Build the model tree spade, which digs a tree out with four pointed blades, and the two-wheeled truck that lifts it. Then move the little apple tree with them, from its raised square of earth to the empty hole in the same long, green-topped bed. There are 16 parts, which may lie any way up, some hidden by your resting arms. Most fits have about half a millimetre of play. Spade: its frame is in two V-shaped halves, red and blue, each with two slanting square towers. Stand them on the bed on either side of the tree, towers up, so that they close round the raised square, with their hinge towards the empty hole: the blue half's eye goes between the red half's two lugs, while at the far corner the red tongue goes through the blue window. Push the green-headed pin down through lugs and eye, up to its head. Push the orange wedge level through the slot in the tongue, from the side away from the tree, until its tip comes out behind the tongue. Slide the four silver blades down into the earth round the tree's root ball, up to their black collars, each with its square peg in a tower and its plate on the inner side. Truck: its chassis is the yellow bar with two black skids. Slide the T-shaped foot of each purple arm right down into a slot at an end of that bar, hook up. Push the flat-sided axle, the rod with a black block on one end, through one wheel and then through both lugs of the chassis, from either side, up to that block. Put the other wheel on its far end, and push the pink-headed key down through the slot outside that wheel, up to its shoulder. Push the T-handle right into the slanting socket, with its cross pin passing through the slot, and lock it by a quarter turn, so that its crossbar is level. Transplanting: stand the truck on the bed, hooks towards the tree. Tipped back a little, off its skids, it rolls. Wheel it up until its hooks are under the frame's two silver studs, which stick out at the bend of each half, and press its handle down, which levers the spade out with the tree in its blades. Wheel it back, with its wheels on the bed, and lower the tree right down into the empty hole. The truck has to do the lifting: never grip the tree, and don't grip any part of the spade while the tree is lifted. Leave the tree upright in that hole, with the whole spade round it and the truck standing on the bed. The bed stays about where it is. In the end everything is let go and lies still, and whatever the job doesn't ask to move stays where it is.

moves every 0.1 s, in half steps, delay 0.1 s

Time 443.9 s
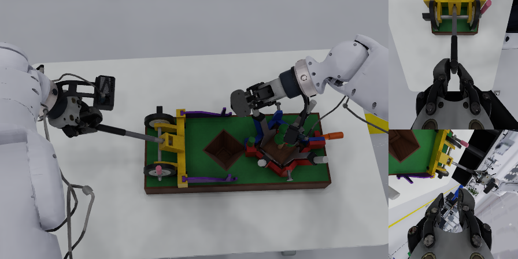C567 R520695345417554485457422454029e598625288 L442701336543590502504500400015e448604274

L506508498
L506508498
L506508498
L504506498e514506505
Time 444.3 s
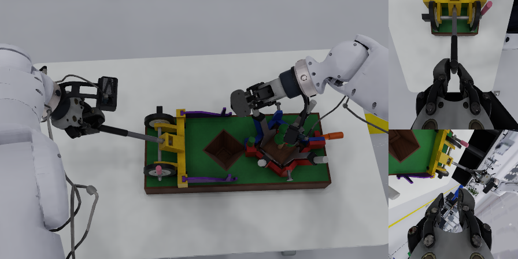C567 R520695345417554485457422454029e598625288 L443702336543590502505500400015e449604275

L500500500
hold
hold
hold
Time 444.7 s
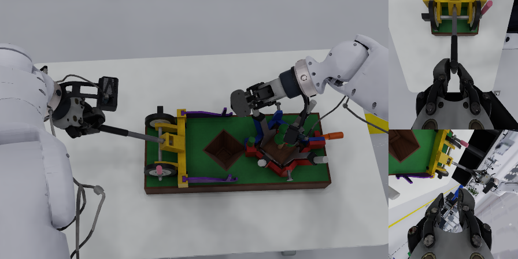C567 R520695345417554485457422454029e598625288 L443702336543590502504500400015e450605275

hold
L502500502514508501490
L504500502528518503490
L504498500530522503490
L504498500530522501490
